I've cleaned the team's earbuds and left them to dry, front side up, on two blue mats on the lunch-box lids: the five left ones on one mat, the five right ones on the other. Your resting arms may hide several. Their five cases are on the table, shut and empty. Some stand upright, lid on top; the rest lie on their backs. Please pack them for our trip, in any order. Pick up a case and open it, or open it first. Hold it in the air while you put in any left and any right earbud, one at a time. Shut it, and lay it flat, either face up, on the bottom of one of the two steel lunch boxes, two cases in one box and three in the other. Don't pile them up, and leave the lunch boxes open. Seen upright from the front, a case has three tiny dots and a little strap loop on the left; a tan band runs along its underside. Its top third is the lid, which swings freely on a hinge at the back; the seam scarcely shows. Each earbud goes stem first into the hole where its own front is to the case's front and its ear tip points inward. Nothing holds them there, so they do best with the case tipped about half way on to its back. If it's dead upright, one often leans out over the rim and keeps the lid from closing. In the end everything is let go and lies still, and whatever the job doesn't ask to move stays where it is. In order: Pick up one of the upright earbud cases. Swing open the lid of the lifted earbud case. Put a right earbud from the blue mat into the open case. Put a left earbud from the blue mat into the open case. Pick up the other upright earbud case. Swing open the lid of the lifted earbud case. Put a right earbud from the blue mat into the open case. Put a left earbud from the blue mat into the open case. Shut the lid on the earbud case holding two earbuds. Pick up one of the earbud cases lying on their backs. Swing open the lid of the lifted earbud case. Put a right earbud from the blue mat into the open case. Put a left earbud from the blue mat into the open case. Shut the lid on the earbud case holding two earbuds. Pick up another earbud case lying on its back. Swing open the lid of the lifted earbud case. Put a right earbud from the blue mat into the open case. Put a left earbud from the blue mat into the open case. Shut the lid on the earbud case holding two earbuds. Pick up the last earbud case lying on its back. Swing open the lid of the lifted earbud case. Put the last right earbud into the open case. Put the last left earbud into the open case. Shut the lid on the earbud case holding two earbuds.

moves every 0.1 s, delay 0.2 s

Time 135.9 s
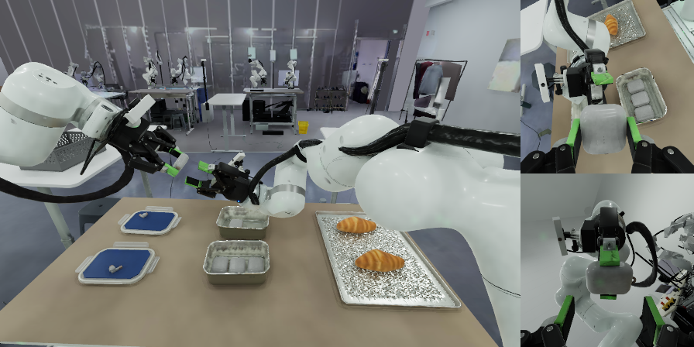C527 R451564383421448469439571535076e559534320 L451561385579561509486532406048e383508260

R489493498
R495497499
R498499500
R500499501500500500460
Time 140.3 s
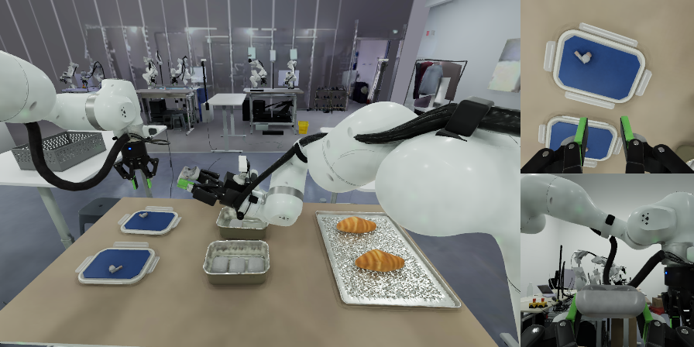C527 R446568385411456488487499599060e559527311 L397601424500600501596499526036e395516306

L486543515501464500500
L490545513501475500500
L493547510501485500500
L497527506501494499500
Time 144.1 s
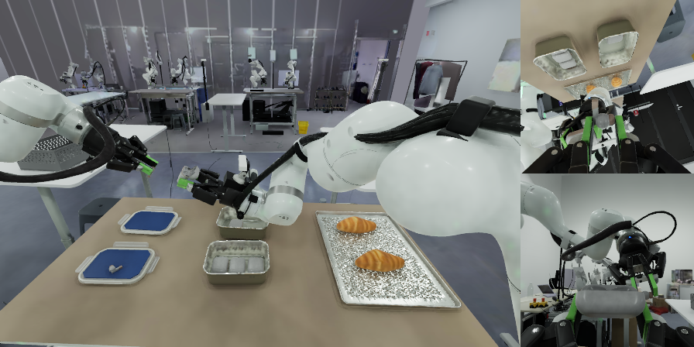C527 R446567385411457488487500599060e559527311 L424570399576565510507477597023e382507275

L554480475488490499490
L558487480491491499490
L546496490495495499490
L530500495498498499490
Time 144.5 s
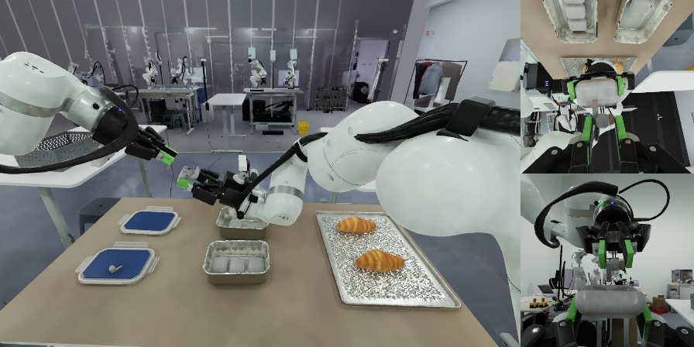C527 R446567385411457488487500599060e559527311 L445557387577563510490497599023e381508261

L509501500
L504500501
hold
hold
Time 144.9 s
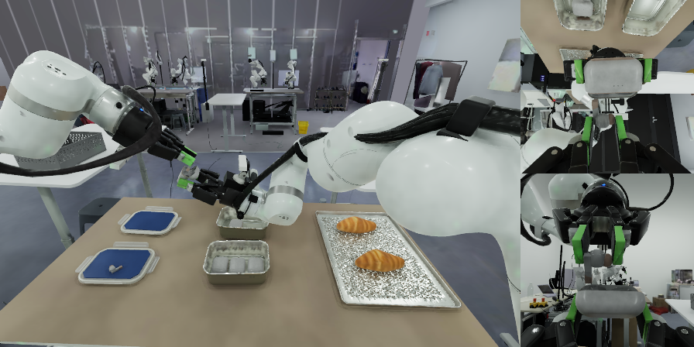C527 R446567385411457488487500599060e559527311 L459556384577563510486501599023e383508260

hold
L500504500499499500490
L499509500
L497511500
L496508500
L497506497
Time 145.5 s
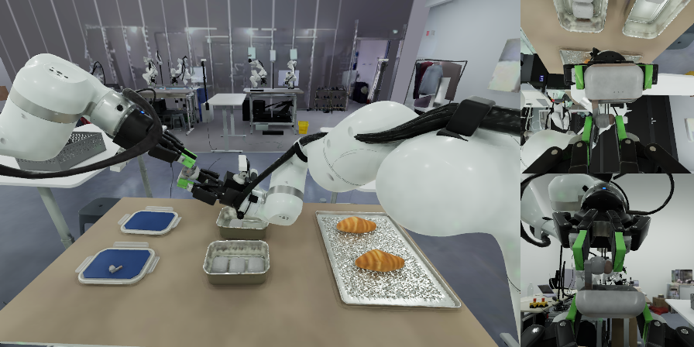C527 R446567385411457488487500599060e559527311 L459558384577564510485502599023e383508260

L500506495
L499505495
L497505498
L496505499
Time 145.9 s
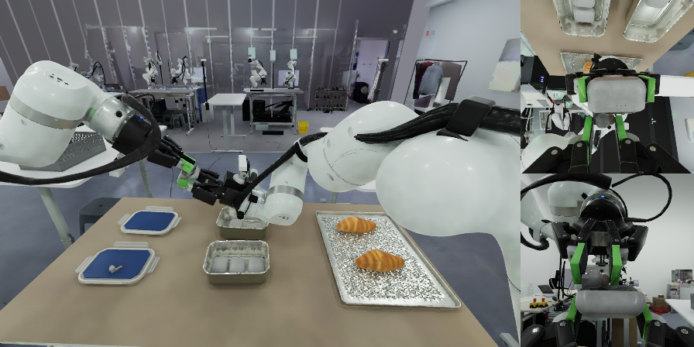C527 R446567385411457488487500599060e559527311 L458561383577563510485502599023e382508260

L496504500
L498502500500500500514
L499501500500500500507
L495496500500500500507
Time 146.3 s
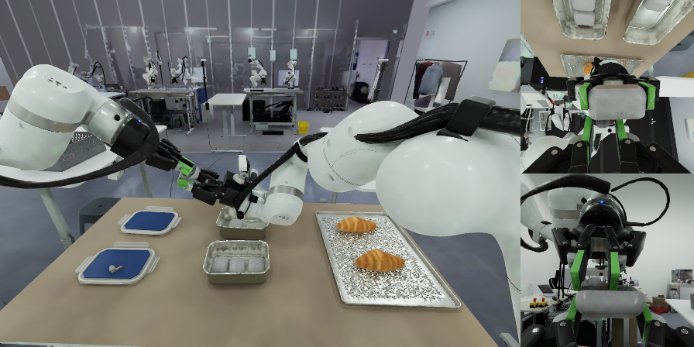C527 R446567385411457488487499599060e559527311 L457563383577563510485502599023e382508259

L492491500
L475488496505505504500
L462489492511511507500
L449499490518519512500
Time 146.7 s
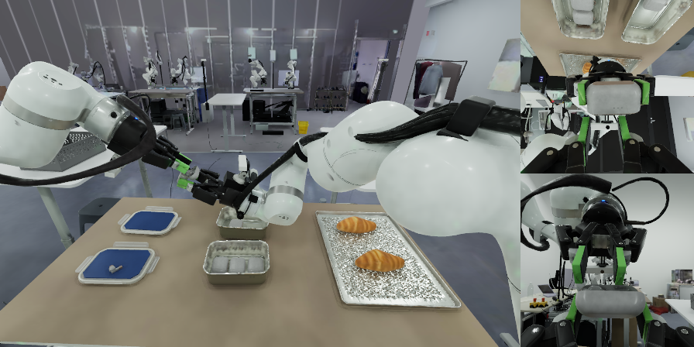C527 R446567385411457488487499599060e559527311 L454560383576564511486500599030e382508258

L447510489523526516500
L450523490524529519500
L452528489524531519500
L456536488522533518506
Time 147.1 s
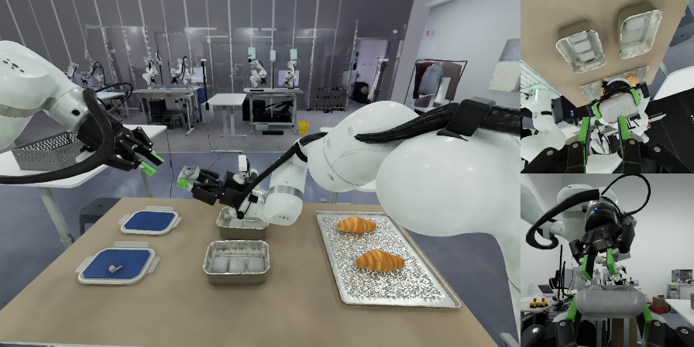C527 R446567385411457488487499599060e559527311 L437561380568573509513476596030e380509255

L458539488520534517506
L462543490518536517500
L465545490517537517500
L468547491514538517500
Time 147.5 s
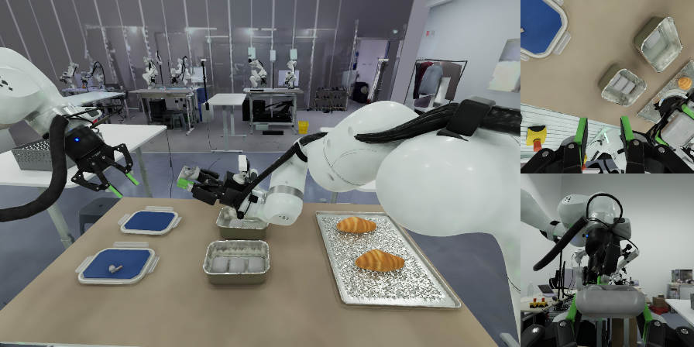C527 R446567385411457488487499599060e559527311 L415577375547588507569458559036e377510252

L469548491513538517500
L472550492510539516500
L475551493508540516500
L477553494505539515500
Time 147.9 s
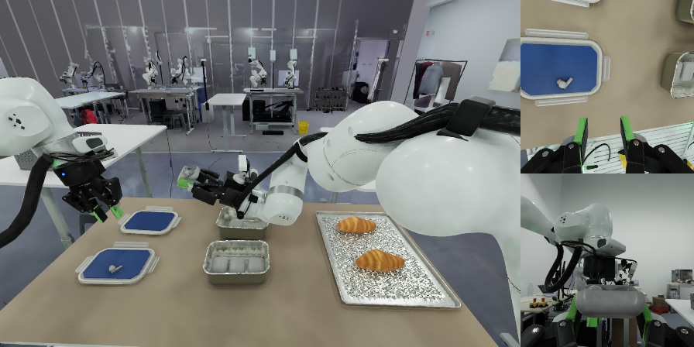C527 R446567385411457488487500599060e559527311 L402596371526596504596473501036e376510252

L480554495503538515500
L484557496502528511500
L488558498501520508500
L493534499501510503500
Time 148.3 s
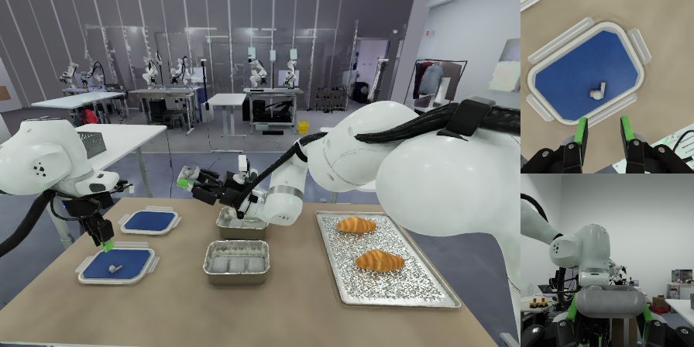C527 R446567385411457488487499599060e559527311 L393619368506600501585495448036e376509257

L498509501
L501493501
L500498497
L500502499
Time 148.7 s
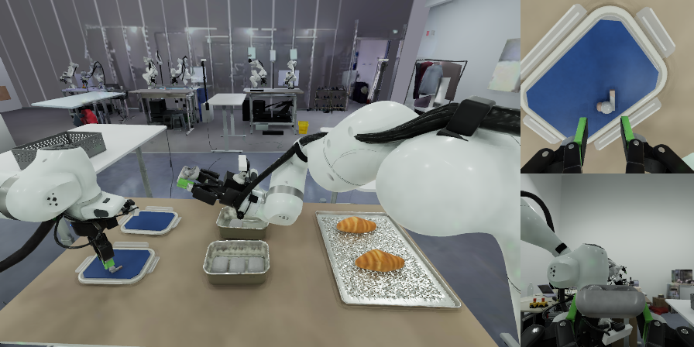C527 R446567385411457488487499599060e559527311 L390630368502600501578500437036e378508263

hold
hold
hold
hold
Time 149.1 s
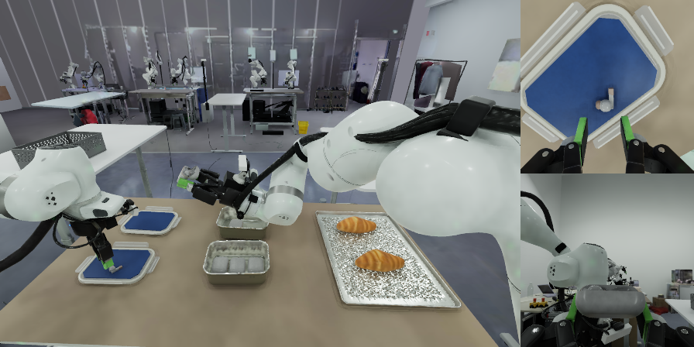C527 R446567385411457488487500599060e559527311 L390630368502600501578499437036e378508264

L501510499
L501521499499499501500
L501525500
L501519502
L501507501
hold
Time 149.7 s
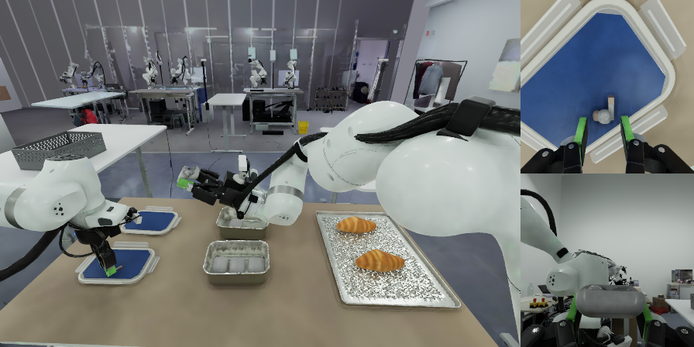C527 R446567385411457488487500599060e559527311 L390637367501600500578500438036e380507268

L500500500500500499463
L500500500500500499463
L500498500501500500466
L500497500501500500475
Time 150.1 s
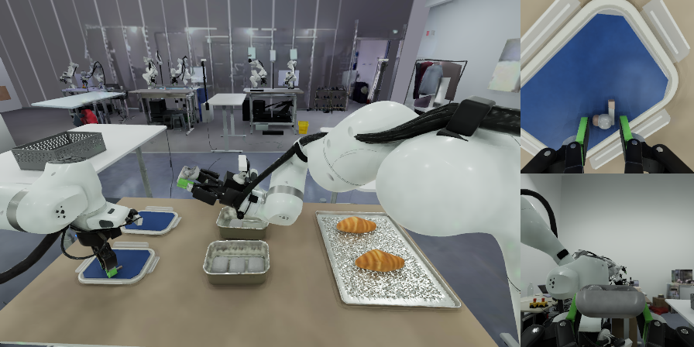C527 R446567385411457488487500599060e559527311 L391639367501600500578499438029e380507269

L502476500500494498476
L503457500499488495476
L509439502499476491476
L513440503498466487490
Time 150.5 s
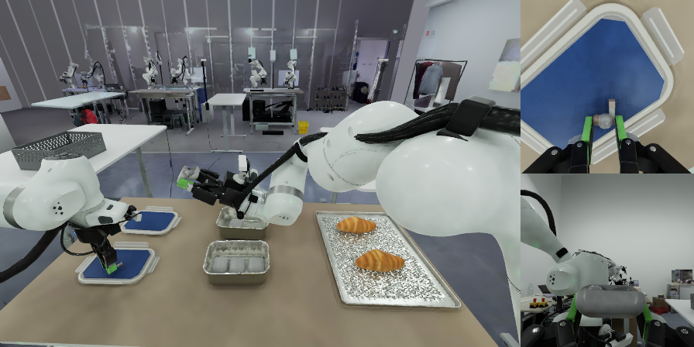C527 R446567385411457488487500599060e559527311 L391633368503600501582498443023e379508266

L520445507495463485490
L524446509493461484490
L528446511490461484490
L531447510489461484490
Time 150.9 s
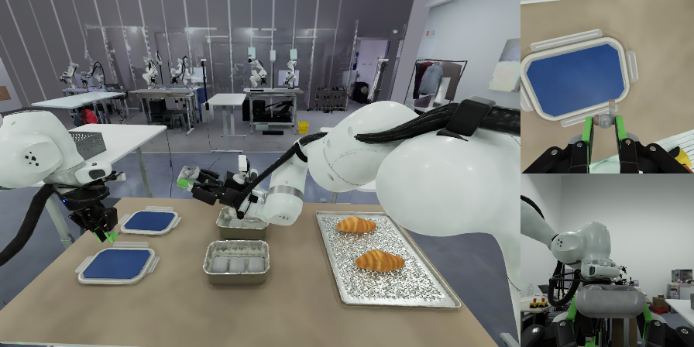C527 R446567385411457488487500599060e559527311 L398608371522597504597478490023e376509254

L533449512486462484490
L535451513485463483490
L538453514482465482490
L539455514481465482490
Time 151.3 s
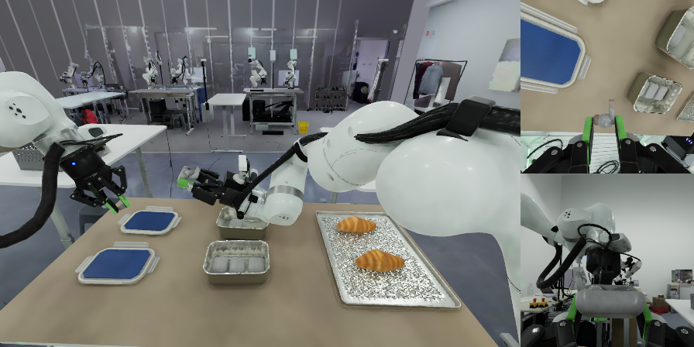C527 R446567385411457488487500599060e559527311 L410588375540591507582461543023e378509253

L544458515478467483490
L546461515476468483490
L549467516475470482490
L551471516475472482490
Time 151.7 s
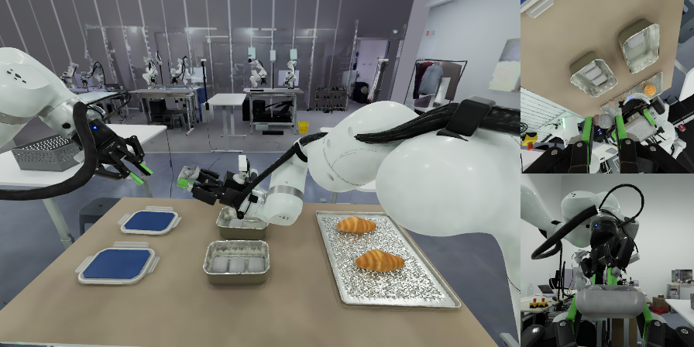C527 R446567385411457488487500599060e559527311 L429567382562578509529467590023e381508257

L554482514480479486490
L555490514485485490490
L539498510492492495490
L520500506497497498490
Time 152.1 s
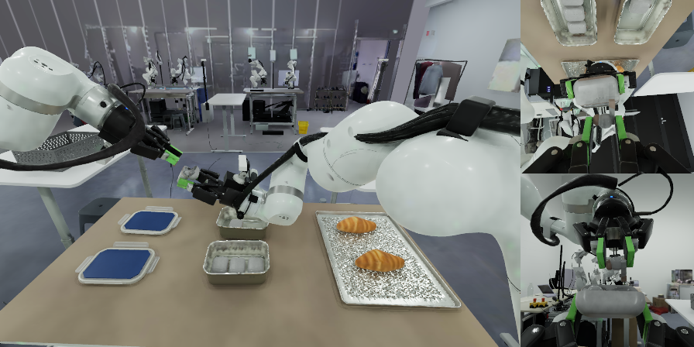C527 R446567385411457488487500599060e559527311 L451557387575565510490497599023e384507262

L503500502
hold
hold
hold
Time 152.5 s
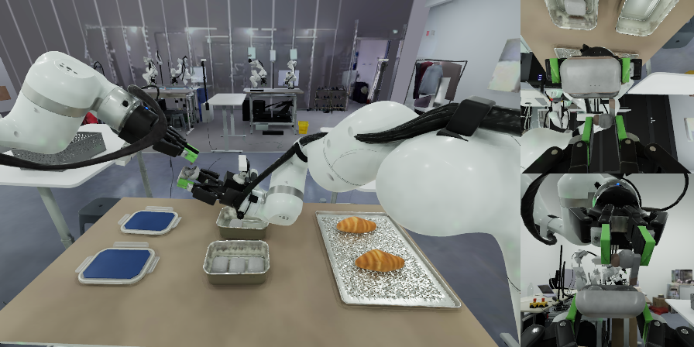C527 R446567385411456488487500599060e559527311 L459556389577563510485503599023e385507265

L498504500
L495508500500499499490
L493509500
L494508499
L497505501
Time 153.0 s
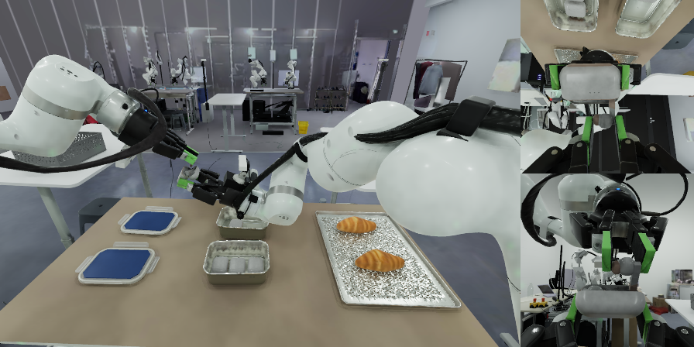C527 R446567385411456488487500599060e559527311 L459558389577563510484503599023e385507265

L498505504
L497506503
L496506501
L496504500
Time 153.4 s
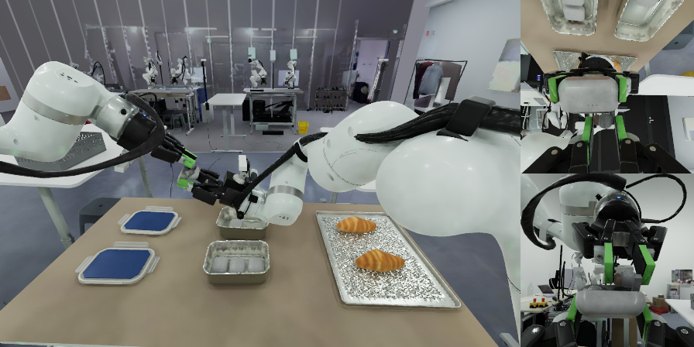C527 R446567385411457488487500599060e559527311 L457561390577563511484503599023e385507265

L496502500
L497500500501500500514
L498500500501500500507
L499499500501500500507
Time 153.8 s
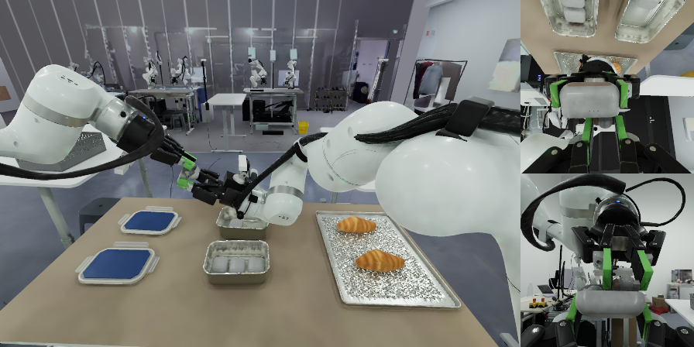C527 R446567385411456488487500599060e559527311 L457562390577563510484503599023e385507266

L502497499
L503498495500500500533
L503500491500500500533
L501504490500500500530
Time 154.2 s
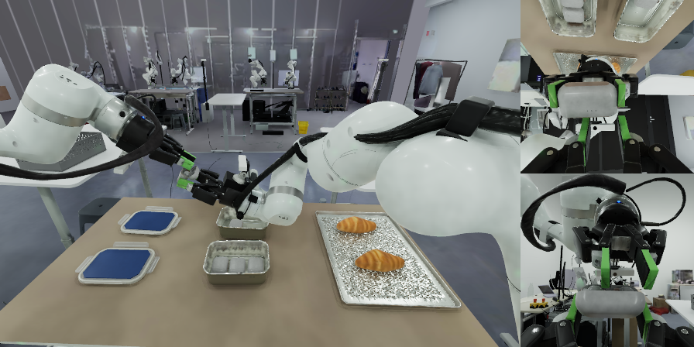C527 R446567385411456488487499599060e559527311 L457561390577562511485502599031e385507265

L500506492500500500522
L500506496500500500513
L499506499500500500505
L500503500500500500488
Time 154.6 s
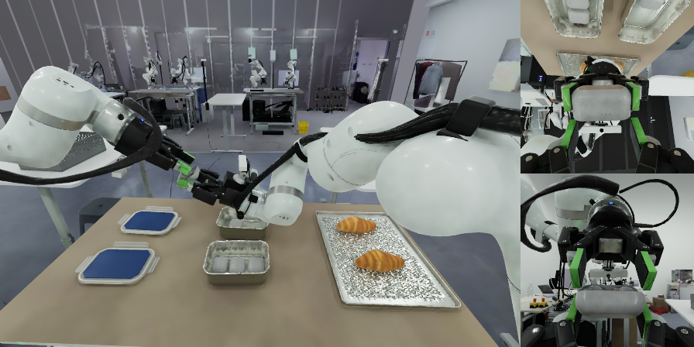C527 R446567385411456488487499599060e559527311 L457563386577563510485503599060e385507263

L500502500500500500489
L500500500501500500491
hold
L505492500500500500507
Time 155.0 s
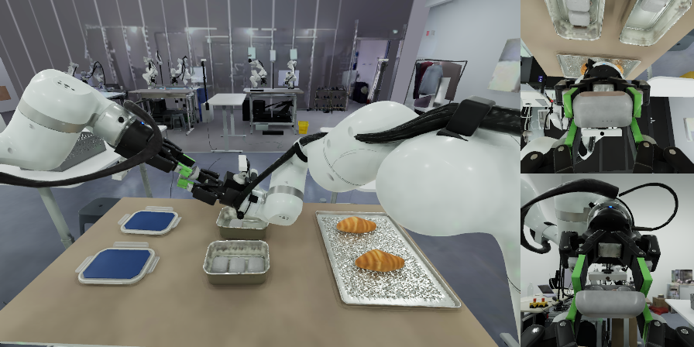C527 R446567385411456488487499599060e559527311 L457564386577563510485503599051e385507263

L509484500500500500507
L512484501499500509505
L510492501497500518500
L510500503496500530460
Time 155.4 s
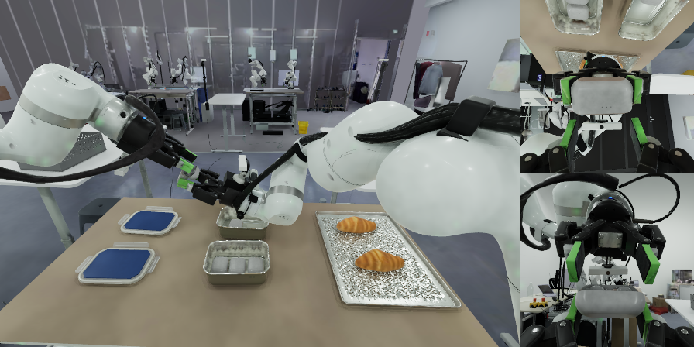C527 R446567385411457488487499599060e559527311 L459561386576564511484502599058e385507263

L508506504495501537460
L507508504494500541460
L507506504494500540465
L506506505495500540474
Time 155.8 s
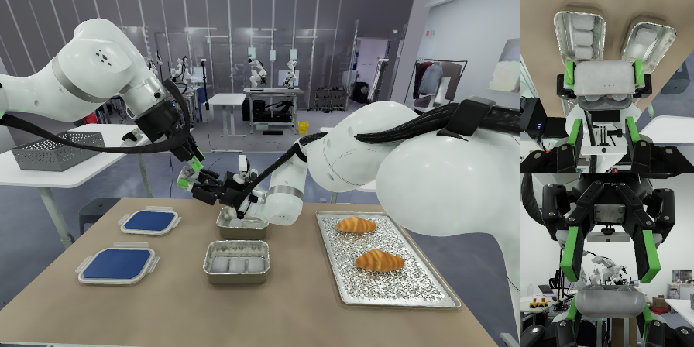C527 R446567385411457488487499599060e559527311 L463562386542591505485501599042e391507271

L507505504495500539483
L507503504496499532491
L505500504497499524500
L499497503498499512500
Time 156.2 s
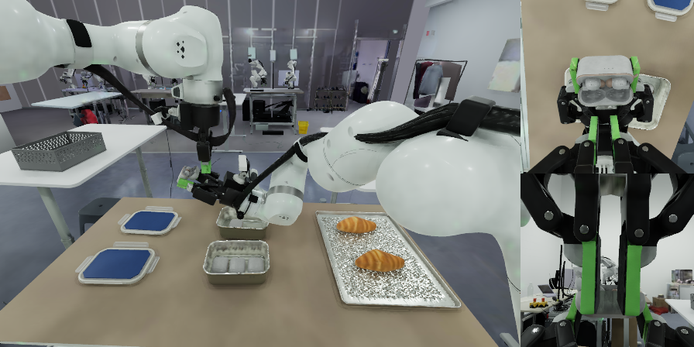C527 R446567385411457488487499599060e559527311 L466566387487599498485500599011e403511292

L499496501500500504500
L497497501
L498499500
hold
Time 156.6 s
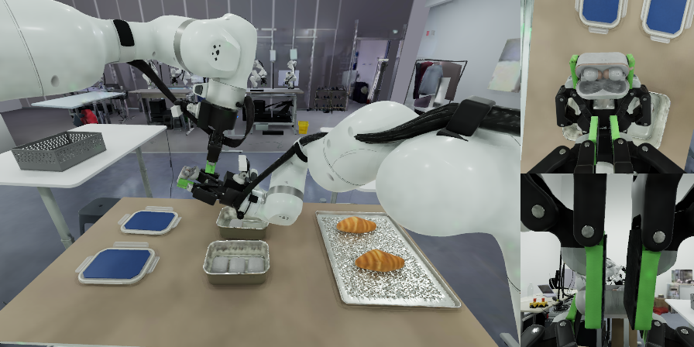C527 R446567385411457488487499599060e559527311 L467566388471596495484500599011e410517302

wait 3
L495505500
L490510499
L488513498
L489511497
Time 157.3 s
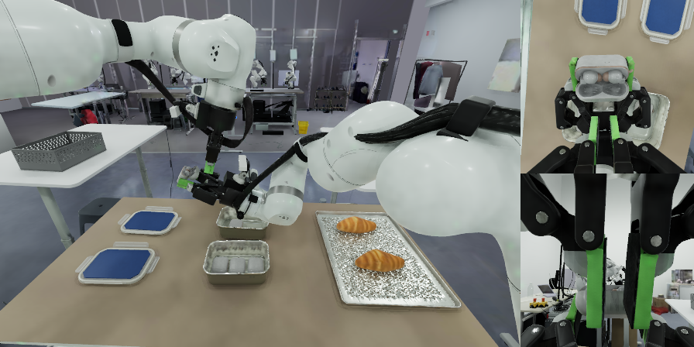C527 R446567385411457488487500599060e559527311 L465567388471596496485500599011e409516301

L493502498
L494495499
L494488499
L493486499
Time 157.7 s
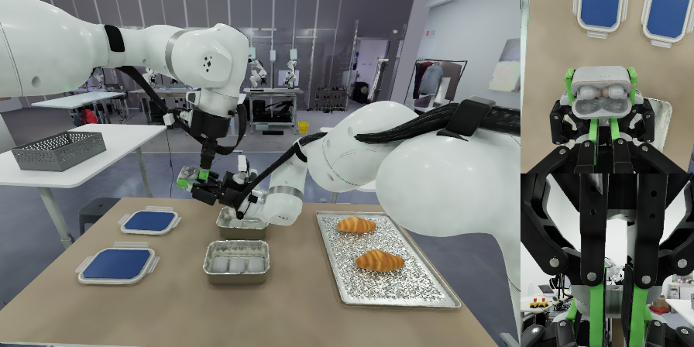C527 R446567384411457488487499599060e559527310 L462570387471596496485499599011e407514298

L492486499
L491488499
L489492498
L489495498
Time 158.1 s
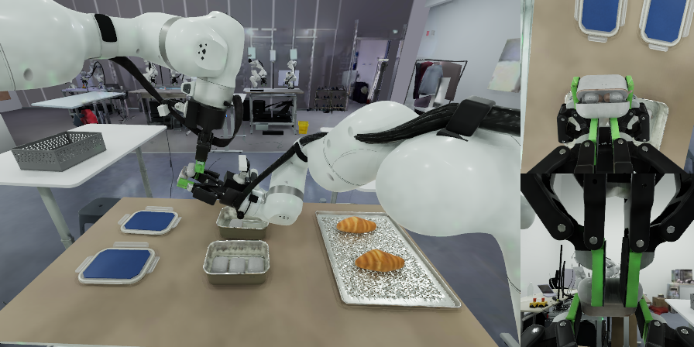C527 R446567385411457488487499599060e559527311 L459565387471596496485500599011e406514297

L495494498
L500491499
R508503502500500493490 L487483500
R515506503500500487490 L471477500
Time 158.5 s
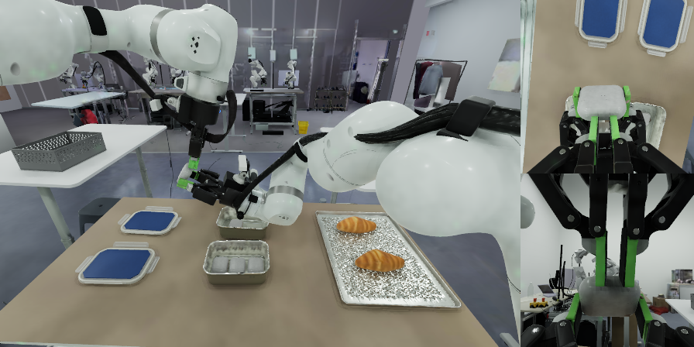C527 R446567385411457488487500599060e560526310 L456562386471596496485499599011e405513296

R532511509501499473490 L448481501
R542517512501499464490 L438490499
R546523519502500459490 L434507499499500499540
R540525519501500460490 L437515499500500499540
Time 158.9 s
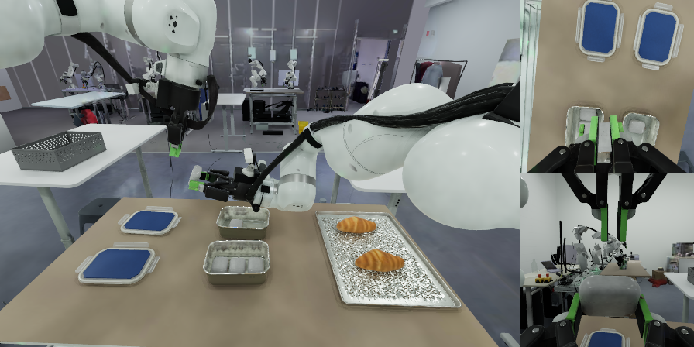C527 R455572388402482487487503599060e566521306 L442554387471596496485500599011e401511292

R533533524501500460490 L442521499500500499540
R532532529501500460490 L446523499500500499540
R532532530501501460490 L467515500500500500540
R531534531502502460490 L486508500500501500537
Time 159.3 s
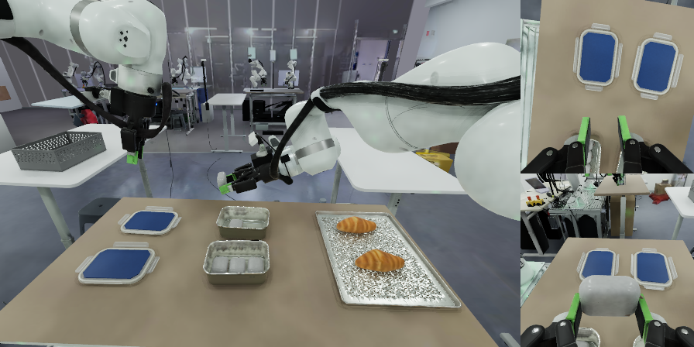C527 R472583397409539488490507599060e572516300 L415560387472596495484500599034e394508280

R527537530503503460490 L501500499500501501529
R526538530503504460490 L499500499500500500521
R524540529503504461490 L499500499500500500513
R522541527503504461490
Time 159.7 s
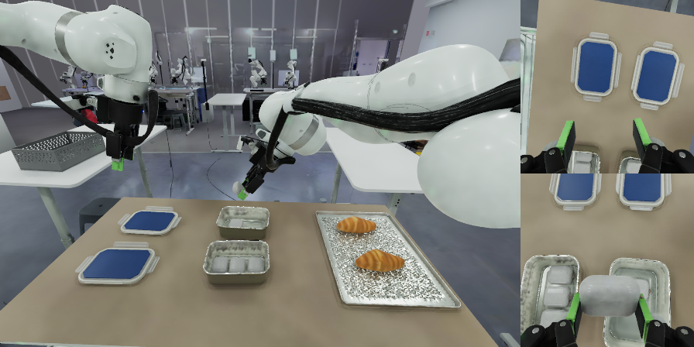C527 R485598409445583493498507600060e566520304 L409563387471596495485500599067e392507277

R517543522503503468490
R511544518503502474490
R508531511502501486490
R505516507501501494490
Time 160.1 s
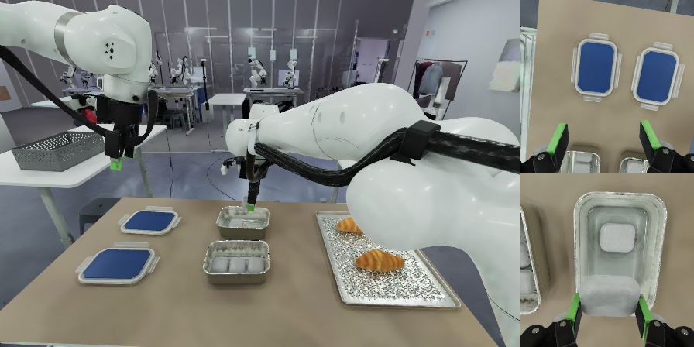C527 R493617418492600498505502600060e553532312 L409563387471596495485500599076e392507277

R501500502
R501498501
hold
hold
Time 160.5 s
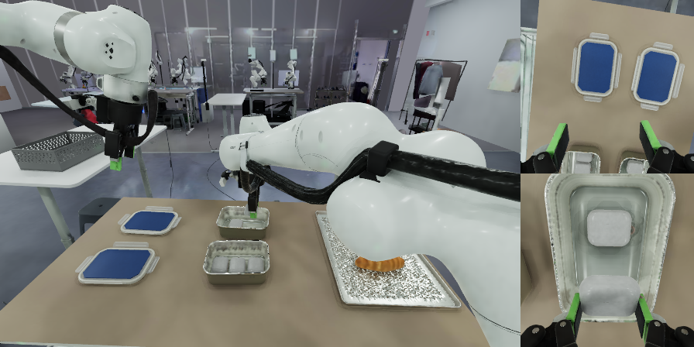C527 R495623420501600499507501600060e548537314 L409563386471596495485500599076e392507277

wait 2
R500513500
R501526500
R501536500
R500535501
R500523501
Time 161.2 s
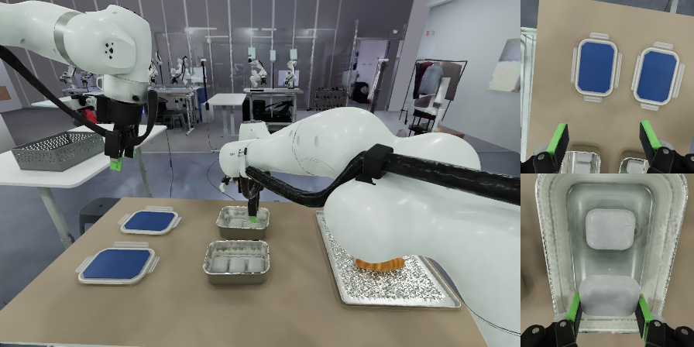C527 R495628420501600499507501600060e548538315 L409563386471596495485500599076e392507277

R500515501
R499505500501499501514
R499501499501499501507
R500491499500500500507
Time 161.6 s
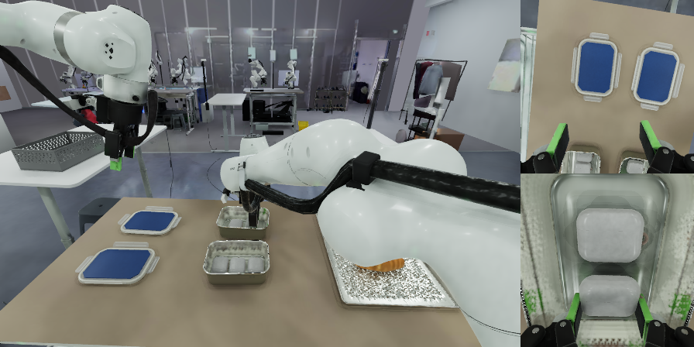C527 R496639420501600500506500600060e546541316 L409563386471596495485500599076e392507277

R500483499
R501464498
R501453497
R501443487500498500500
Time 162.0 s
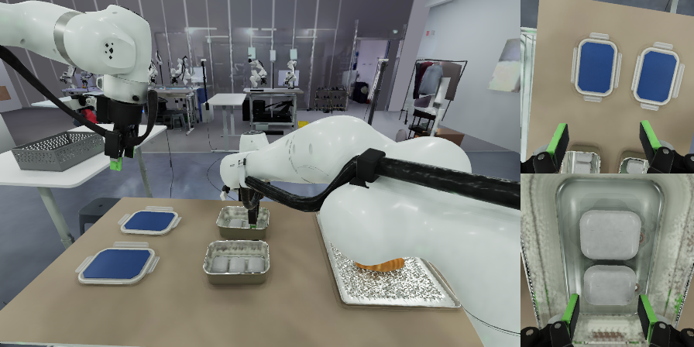C527 R495636420501600500506500600067e547540316 L409563386471596495485500599076e392507277

R500444479
R500449464500497500510
R501453456500497500510
R501458449500498500507
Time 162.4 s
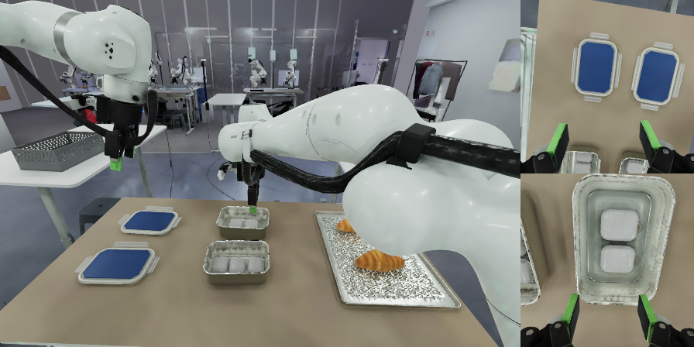C527 R495612414500600500504500600068e553530309 L409563386471596495485500599076e392507277

R501462447500498499500
R501481469
R501497491
R502507506
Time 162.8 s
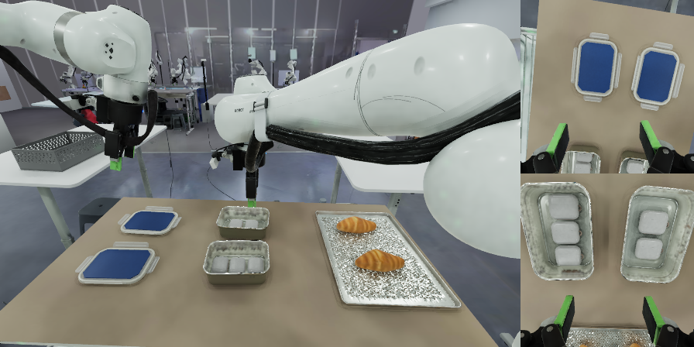C527 R494594395501600500500500600076e562518297 L409563386471596495485500599076e392507277

R499503502
R498497498
hold
R501503501
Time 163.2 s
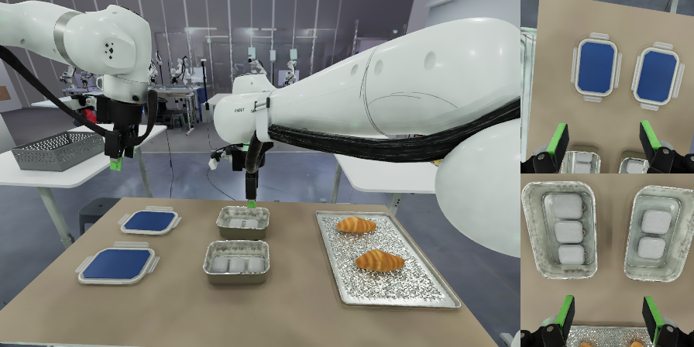C527 R495594394501600500500500600076e563517296 L409563386471596495485500599076e392507277

hold
hold
hold
hold
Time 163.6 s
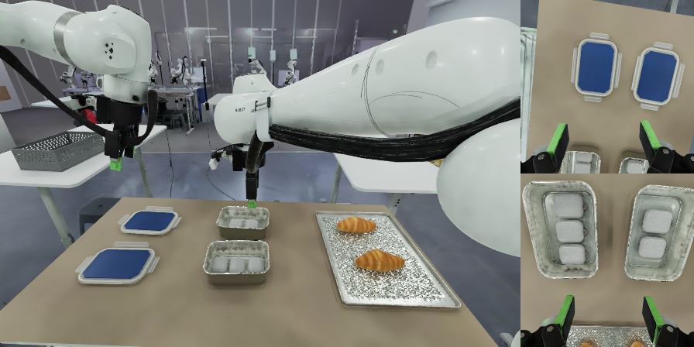C527 R495595394501600500500500600076e563517295 L409563386471596495485500599076e392507277

hold
hold
hold
hold
